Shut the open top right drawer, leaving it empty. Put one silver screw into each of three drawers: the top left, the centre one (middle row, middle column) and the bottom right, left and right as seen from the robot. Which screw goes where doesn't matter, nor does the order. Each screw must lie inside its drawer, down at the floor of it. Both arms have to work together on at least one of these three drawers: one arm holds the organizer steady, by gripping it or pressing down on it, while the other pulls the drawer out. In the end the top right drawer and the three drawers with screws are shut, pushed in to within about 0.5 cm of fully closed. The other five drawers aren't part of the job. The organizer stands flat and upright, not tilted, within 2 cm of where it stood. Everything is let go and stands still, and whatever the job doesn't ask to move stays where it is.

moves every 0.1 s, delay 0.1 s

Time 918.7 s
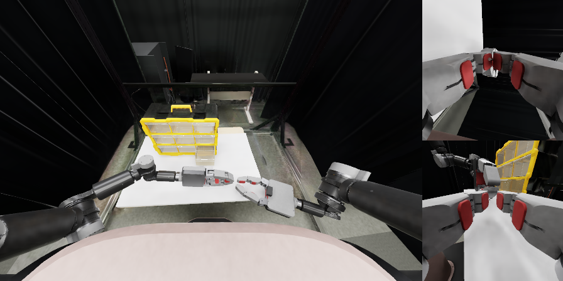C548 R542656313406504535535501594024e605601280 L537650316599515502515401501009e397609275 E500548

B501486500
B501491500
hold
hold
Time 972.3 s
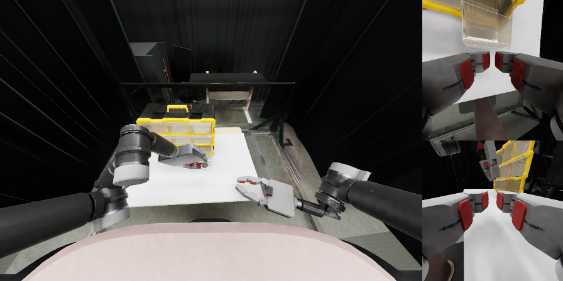C549 R537657310406504535535501594024e600603277 L490645331532590531594467499019e421597284 E500548

hold
hold
hold
hold
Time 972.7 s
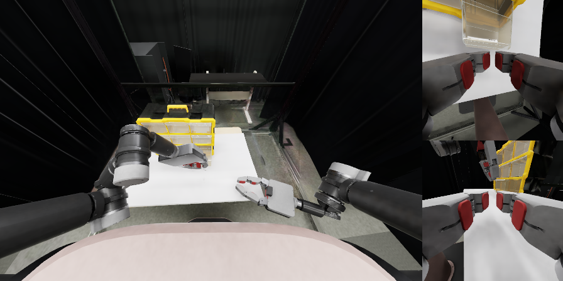C549 R537657310406504535535501594024e600603277 L490645331532590531594467499019e421597284 E500548

hold
hold
hold
hold
hold
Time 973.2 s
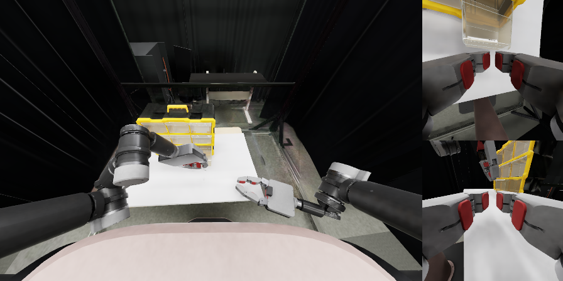C549 R537657310406504535535501594024e600603277 L490645331532590531594467499019e421597284 E500548

hold
hold
hold
hold
hold
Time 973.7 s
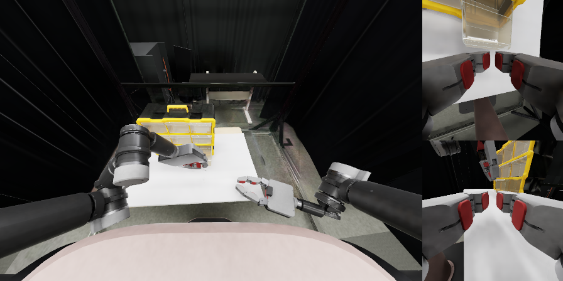C549 R537657310406504535535501594024e600603277 L490645331532590531594467499019e421597284 E500548

hold
hold
hold
hold
hold
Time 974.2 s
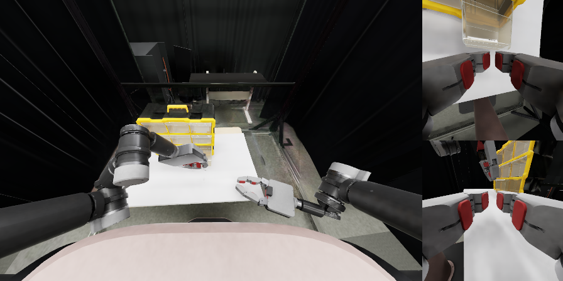C549 R537657310406504535535501594023e600603277 L490645331532590531594467499019e421597284 E500548

hold
L500506501
L499512502
L498515502
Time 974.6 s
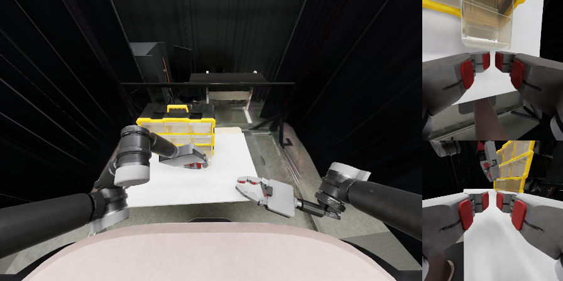C549 R537657310406504535535501594024e600603277 L490646331532590531594467499019e420598283 E500548

L499512501
L499511504e503508492
L499511507e504508492
L500507504
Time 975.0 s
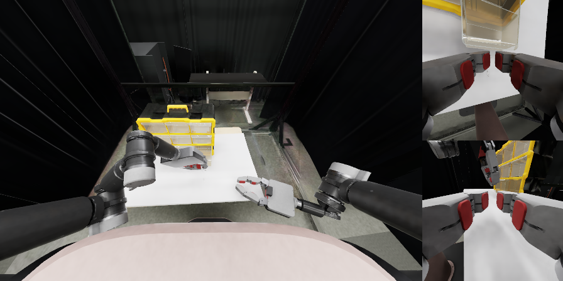C549 R537657310406504535535501594024e600603277 L489652333532590531594467499019e419601281 E500548

L500502507
L500501512
L500500514
L499500514
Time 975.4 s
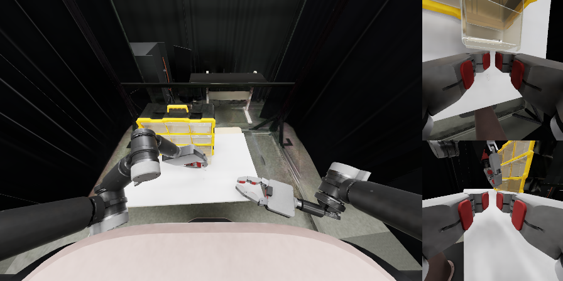C549 R537657310406504535535501594024e600603277 L489653337531590531594467499019e419601281 E500548

L499500514
L499500515e503496502
L499499509e503498501
L500499508
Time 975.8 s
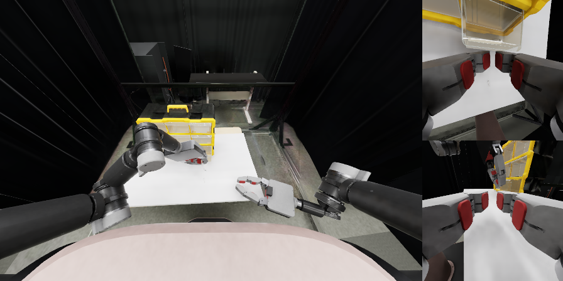C549 R537657310406504535535501594024e600603277 L489653342531590531594467499019e419599283 E500548

L500500511
L500500512
L500500511
L500499510
